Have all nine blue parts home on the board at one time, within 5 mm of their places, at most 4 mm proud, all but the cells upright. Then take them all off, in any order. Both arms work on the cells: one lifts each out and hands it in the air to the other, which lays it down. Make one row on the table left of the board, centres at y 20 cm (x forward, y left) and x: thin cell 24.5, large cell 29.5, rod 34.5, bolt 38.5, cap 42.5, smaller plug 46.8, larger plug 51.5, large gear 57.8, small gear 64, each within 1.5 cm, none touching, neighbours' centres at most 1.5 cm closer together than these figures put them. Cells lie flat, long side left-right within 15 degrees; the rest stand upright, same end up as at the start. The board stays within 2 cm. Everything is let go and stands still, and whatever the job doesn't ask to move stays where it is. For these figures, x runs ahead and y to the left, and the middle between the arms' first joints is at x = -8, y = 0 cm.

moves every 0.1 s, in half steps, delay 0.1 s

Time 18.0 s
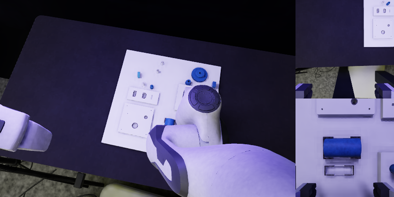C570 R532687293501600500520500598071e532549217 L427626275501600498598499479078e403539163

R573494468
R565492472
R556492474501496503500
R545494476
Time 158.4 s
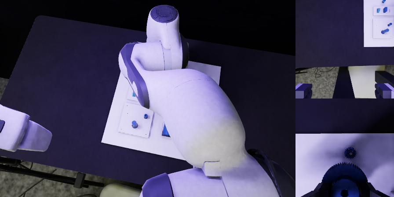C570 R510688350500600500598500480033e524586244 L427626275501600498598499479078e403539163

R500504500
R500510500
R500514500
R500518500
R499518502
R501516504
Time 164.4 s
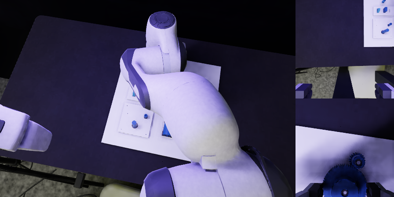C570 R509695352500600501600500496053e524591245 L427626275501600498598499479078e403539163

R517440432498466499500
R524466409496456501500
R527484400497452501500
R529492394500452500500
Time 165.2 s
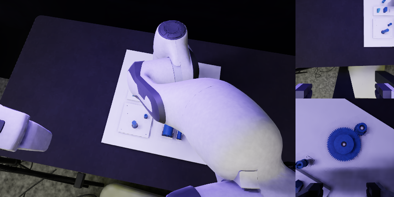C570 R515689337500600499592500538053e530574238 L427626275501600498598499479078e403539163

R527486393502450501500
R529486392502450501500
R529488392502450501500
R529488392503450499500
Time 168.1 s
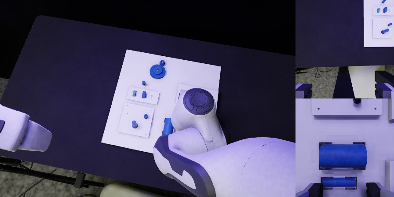C570 R528693293500600500520500598053e543554222 L427626275501600498598499479078e403539163

R500494492
R499490497
R500490500
R500490500
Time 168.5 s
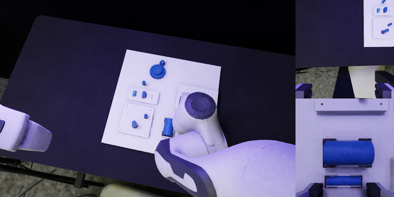C570 R529693292500600500520500598053e544554221 L427626275501600498598499479078e403539163

R498494499
hold
hold
hold
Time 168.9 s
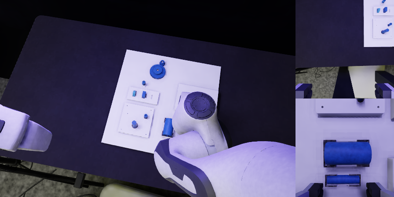C570 R528692292500600501520499598053e543553221 L427626275501600498598499479078e403539163

hold
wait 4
R500510500
R500516500
R500520500
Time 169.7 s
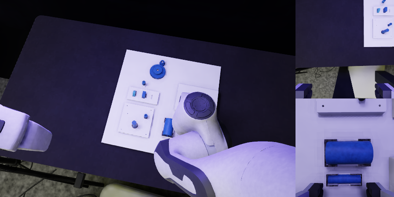C570 R529692292501600501521499598053e543553221 L427626275501600498598499479078e403539163

R498524499
R497530501
R495534503
R494530505
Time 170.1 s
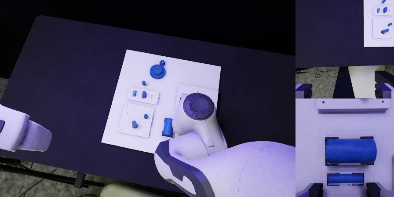C570 R529693291502600500521500598053e542553221 L427626275501600498598499479078e403539163

R496526507
R495520509
R496518511
R496516511
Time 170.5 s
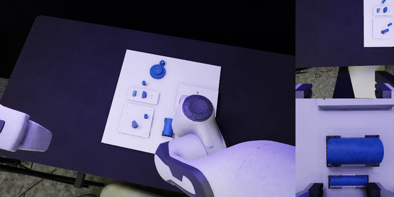C570 R529695290502600499521500598053e542554222 L427626275501600498598499479078e403539163

R496516511
R496516511
R497512510
R500508508
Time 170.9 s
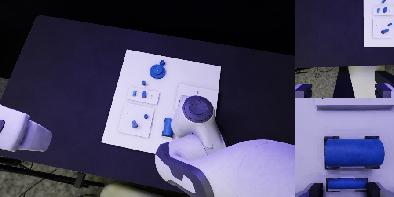C570 R529696290501600500521500598053e543555223 L427626275501600498598499479078e403539163

R500502506
hold
R500502500
hold
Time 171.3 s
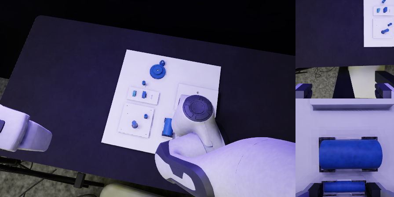C570 R528697292500600501521499598053e543556224 L427626275501600498598499479078e403539163

R500504500
R500506500
R500506500
R500506500
R500506500
R500506500
R500506500
R500506500
R500506500
R500506500
R500506500498500499495
R500506500498500499495
R500506500500500500495
R501502496499500502495
R499500496499500502495
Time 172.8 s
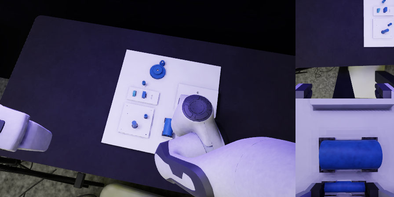C570 R528697292501600500520499598049e543556224 L427626275501600498598499479078e403539163

R499500496499500502495
R499500496499500502508
hold
hold
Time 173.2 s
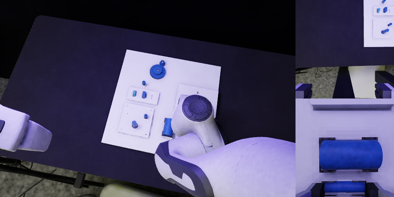C570 R528697292501600500520499598049e543556224 L427626275501600498598499479078e403539163

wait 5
R500494494 L504514499
R500488492 L509530499
R501482490 L516558497
R499476489 L524584497
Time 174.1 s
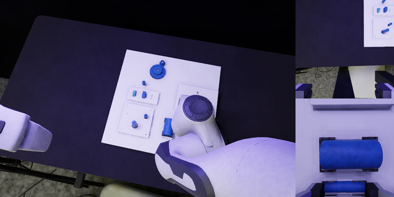C570 R528697291500600500521500598049e543556224 L427627274501600499598499479078e403539163

R501472490 L530600497
R501466490 L544604499
R501462490 L555602505
R501456490 L564600509497498497500
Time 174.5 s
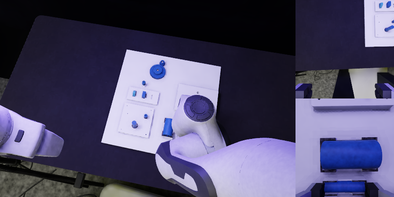C570 R528697291499600500521500598049e544556224 L429637274500600500597500477078e404538167

R501458490 L551574510495496496500
R501444490 L551558512491496481500
R501432490 L554544515490496465500
R495410490499498504500 L562530522489498455500
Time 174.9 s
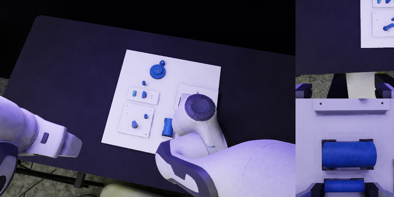C570 R528694292499600501521499598049e545554221 L438649274505600498598495478078e406534179

R489394488501498511500 L566524529488500450500
R478398485503498524500 L570518537489500448463
R471412478506498535500 L575516542489500448463
R466430475508498540500 L578514545490500451477
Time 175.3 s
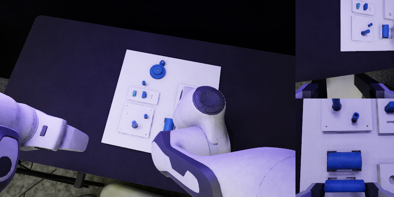C570 R524683294489599503521499598049e546549215 L447650276532595493592467480054e404533188

R464442474507498544500 L578514545488500452500
R463450476509498545500 L581512544488502452510
R460454479511498545500 L581510544486502452500
R455458482510498547500 L578510545488502450500
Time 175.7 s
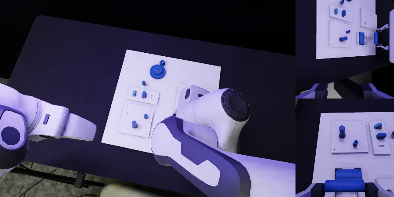C570 R519674292465593508521500598049e554546208 L459650280556582489580443484040e406533198

R450464485510498549500 L577510547488502450500
R445466487509496553500 L577512549488502450500
R443468488508496555500 L577514549488500450500
R441466488509496557500 L577516549490500451500
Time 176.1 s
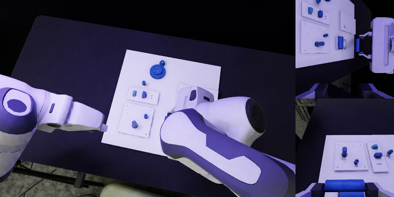C570 R513667291446583513522498598049e565548203 L470649284576563484561422488040e412534209

R439466487509496559500 L576518547490500453500
R437464487508496561500 L566518544492500458500
R438464485509496559500 L555518540494500465500
R448474484507496546500 L534518533497500476500
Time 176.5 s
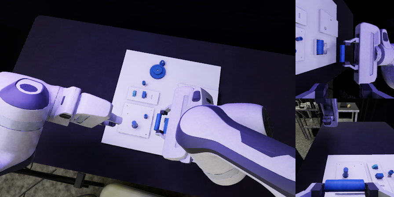C570 R508661292429568517522498598049e579556200 L480648288588543482543410492040e419537219

R451476483506496542500 L521516527498500485500
R454480479505496537500 L512512523500498487500
R454480479504496533500 L509508519499498489500
R460484479502496528500 L505508516500498492500
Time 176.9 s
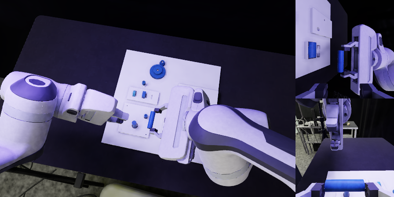C570 R502657292416550520522498598049e592568199 L485649290592534480534406494040e423539225

R463486478501496525500 L502510513500498494500
R465488479501496523500 L502512513500498494500
R465488477502496521500 L502512513
R469490478502496520500 L500514513
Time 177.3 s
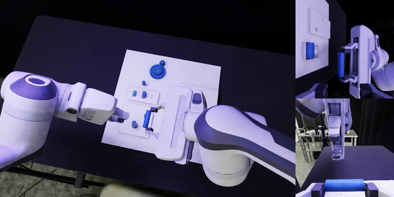C570 R500654292411541521522499597049e597575198 L486648291593532480532405494040e423540226

R472492477501496517500 L501514511
R472494477501496517500 L501512509
R474496477500494513500 L503506505
R476498476499494510500
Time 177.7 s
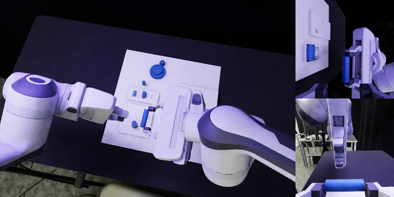C570 R498653292409534522523499597049e600580198 L485650292593531481530405495040e424541228

R478500476500494508500 L503496499
R480502477498494506500 L501494498
R482502478499494504500 L499494497
R482502478499494504500 L499494497
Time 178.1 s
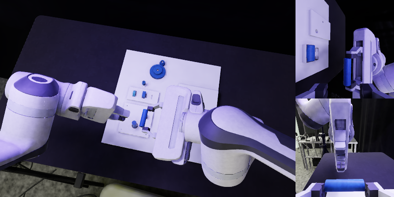C570 R497653292408532521522499597049e600581198 L486651293593531481530405494040e425541229

R485502481 L499496497
R490502486 L499496497
R494502492 L499496497
L499496497
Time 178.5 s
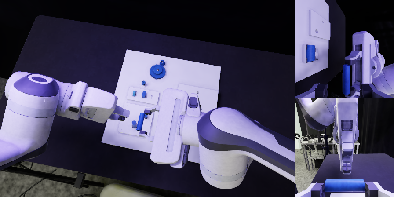C570 R495653290407531519520500598049e600581198 L486651293593531481530405494040e425541229

L499496497
L499496496
L499496496
L511498493
L522502490
L531508487
L534512485
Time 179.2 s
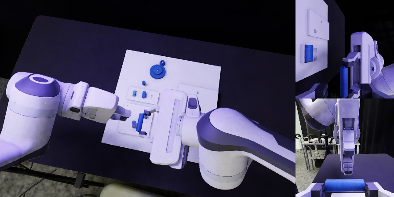C570 R495653289407531519520500598049e600581198 L488650292594530481529404495040e425541229

L531516487
L529520488
L522522490
L519524491502500507500
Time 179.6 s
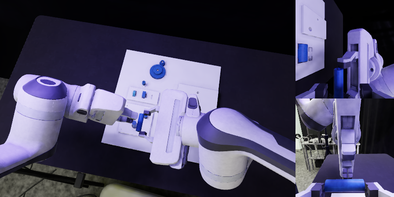C570 R495653289407531519520500598049e600581198 L492650291594528481528404495040e426541228

L519524491502500507500
L521526492
L522526490
L517526493
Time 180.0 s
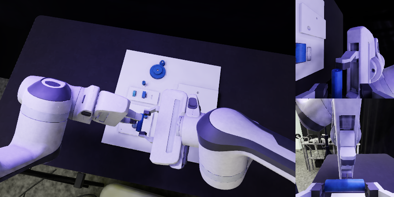C570 R495653289407531519520500598049e600581198 L494650290594529481528404495040e427541228

L512526495
L508526496
L505524497
L505524497
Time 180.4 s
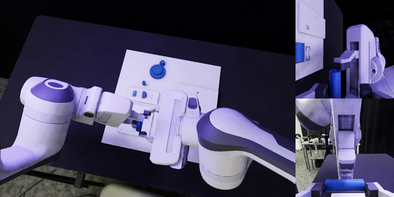C570 R495653289407531519520500598049e600581198 L496650290594529481528404495040e427541228

L505524497
L505522497
L504518499
L501510503
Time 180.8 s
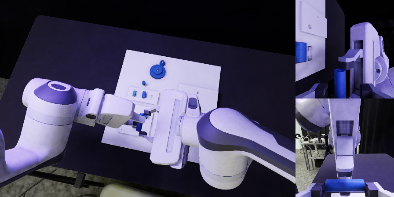C570 R495653289407531519520500598049e600581198 L496653289593531481530405494040e428542228

L498502506
L498498508
L500494506501500498460
L503494505501502498460
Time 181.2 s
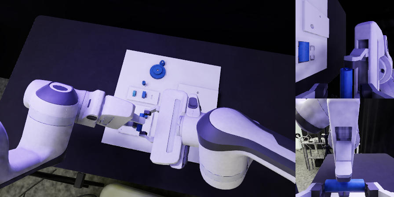C570 R495653289407531519520500598049e600581198 L496654289593532481531405494032e429542229

L504494501501502498475
L500498500500502500486
L500500500500502500486
L500500500500502500486
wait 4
R498500499499500502518
R498500499499500502518
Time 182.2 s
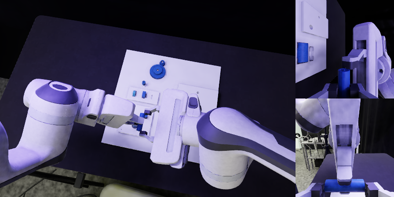C570 R496653290407531519520500598049e600581198 L496653289593531481530405494014e429542229

R498500499500500500512
L499502496
L497502495
L497502495
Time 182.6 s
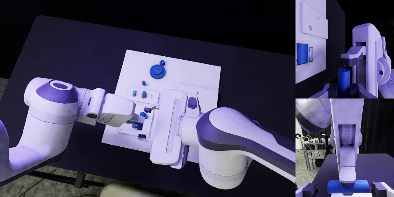C570 R495653289407531519520500598066e600581198 L496653290593531481530405493014e429542229

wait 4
R515496498
R531492495
R555486490 L485494502
R578484486 L469488505
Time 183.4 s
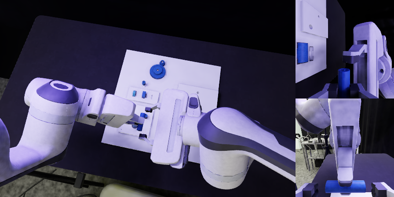C570 R496652290407531520521500598066e600580197 L496654289593531480530405493014e429542229

R572494485495498482500 L450488505503504503490
R559508487492498466500 L436488503507508504490
R536526490488496450500 L437496495516516509490
R519536491485492441500 L443500488526524512490
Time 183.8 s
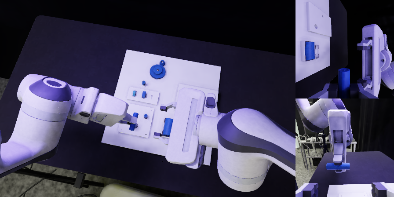C570 R507651290409535522523500597066e599575191 L490655290591534477533406491014e428542230

R516546497485494435512 L450506480531530516490
R516550501483494432512 L454508479534534517490
R522552505484496430507 L455512482538534520490
R529554507485496433500 L455514484540534521490
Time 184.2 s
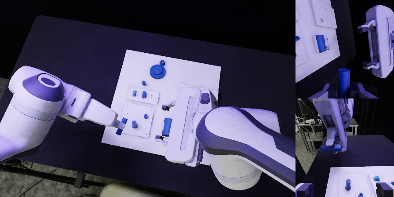C570 R508655290418555518522500598078e589562194 L482658287584543467536410476014e426542230

R536552511487498433500 L454514486540534521490
R540548514487498435500 L455514482540534521490
R539544516487500435500 L456514480540534519490
R537542516489500436500 L457516476540534519490
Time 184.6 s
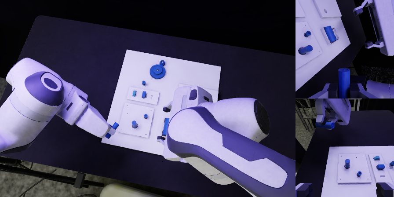C570 R510663291438577513521501598078e570550201 L475662285572557460538420453014e425541229

R534538517488500438500 L456516472540534519490
R533536515488500438500 L457514470540534521490
R532536512489500440500 L457514470540536521490
R532540510489500442500 L457512470540536519490
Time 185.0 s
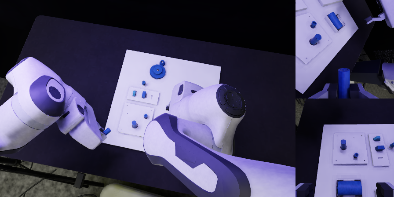C570 R513670294468594507520499598078e551545206 L466668282555573459534436431014e425540226

R532546506487500448500 L457512470540536519490
R532552504486502450500 L457512470541536517490
R530572503488502465500 L457512470539536516490
R528592505490502478500 L459512470539536516490
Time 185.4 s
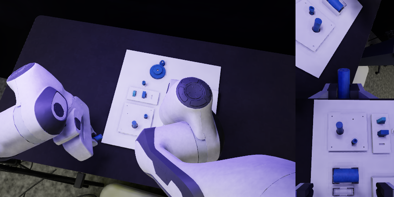C570 R515674295493600504520498598078e541545211 L459673279538585463525452416014e424539223

R524594503493500489500 L459512470541536517490
R522590505493500496500 L459512470541536517490
R519570506 L459512470541538517490
R515550505 L459510470539538516490
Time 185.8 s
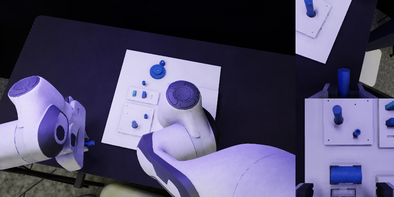C570 R517682295499600501520499598078e540549216 L451678277522594472511469406014e423538221

R513534504 L461510471539538516490
R511526504 L463510472539538516490
R512526502 L468512475540538514490
R513526500 L474514477540536514490
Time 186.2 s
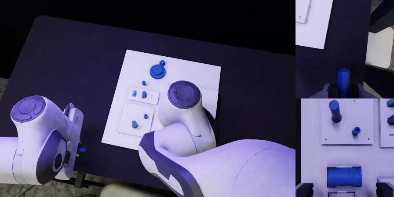C570 R517684295498600501521499598078e541551218 L444682274506599485493486401014e423537219

R511526499 L483534480529524507490
R506522500 L491550482518510502490
R502514501 L493562489510504501490
R499504502 L490556499508500502490
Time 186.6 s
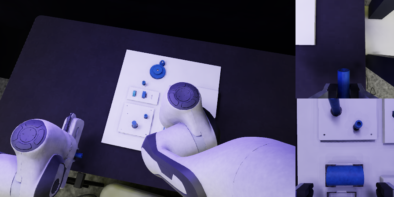C570 R519687295500600500521500598078e542552220 L441687270501600497480497402014e425538221

L489554507506498502490
R500494500 L495544515506498500490
R501494498 L498536518506496500490
R501494496 L500530519506496500490
